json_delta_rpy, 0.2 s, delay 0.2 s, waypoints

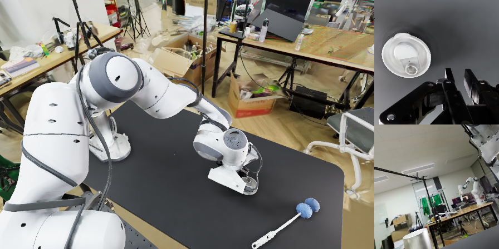R 580 -122 90, 31 3 -95, -11 99 0, 18. Camera 41 -272 901, 58 42 -70, 59 -81 0

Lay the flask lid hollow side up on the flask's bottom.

{"arm": {"position": {"x": 22.2, "y": -36.6, "z": -34.6}, "rotation": {"roll": -0.2, "pitch": 0.3, "yaw": 1.4}}}
